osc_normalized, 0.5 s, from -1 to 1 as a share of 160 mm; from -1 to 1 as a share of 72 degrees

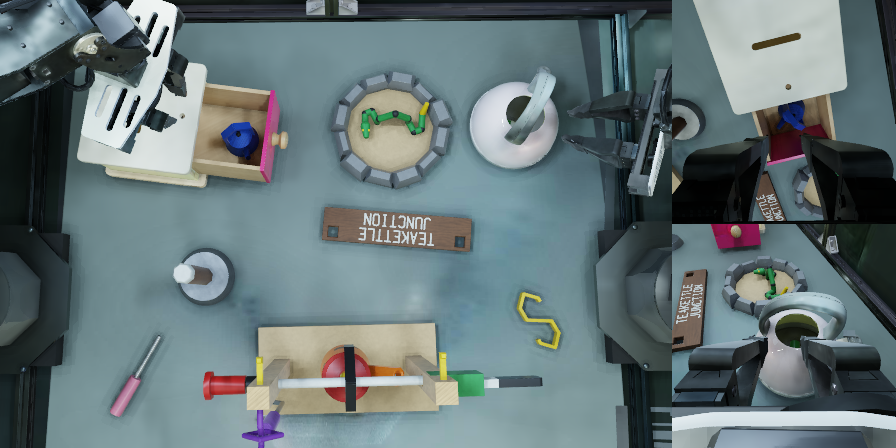R 217 -315 115, 26 84 -48, 95 -30 -1, 27. L 218 179 210, 6 -4 -100, 93 -35 7, 24. Camera 2 -8 858, 12 0 -99, -1 -100 0

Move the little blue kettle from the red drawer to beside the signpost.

[-0.309, 0.157, 0.174, -0.164, 0.059, 0.078, 0.11, 0.038, -0.161, -0.164, 0.005, 0.025, 0.268, 0.23]
